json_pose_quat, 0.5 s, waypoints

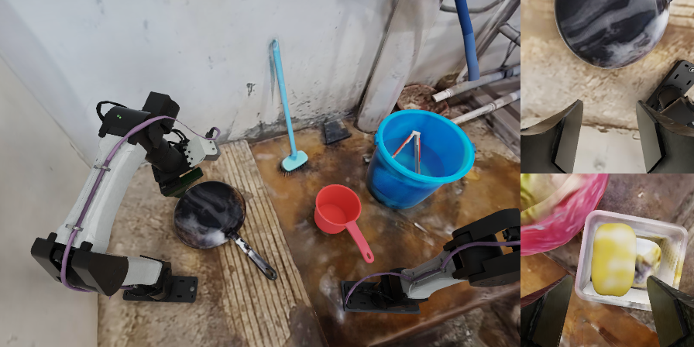R -57 -711 306, -42 -62 -66, -82 57 -1, 78. L 206 251 254, 16 -28 -95, -91 -42 -4, 57. Camera -165 46 877, 55 0 -84, 3 -100 2
{"right": {"position": [-0.057, -0.711, 0.306], "rotation": [0.362, 0.422, -0.808, 0.196], "gripper": 0.078}, "left": {"position": [0.206, 0.251, 0.254], "rotation": [0.073, 0.829, -0.535, 0.146], "gripper": 0.057}}

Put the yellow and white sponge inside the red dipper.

{"right": {"position": [-0.061, -0.702, 0.304], "rotation": [0.358, 0.416, -0.816, 0.180]}, "left": {"position": [0.206, 0.251, 0.253]}}
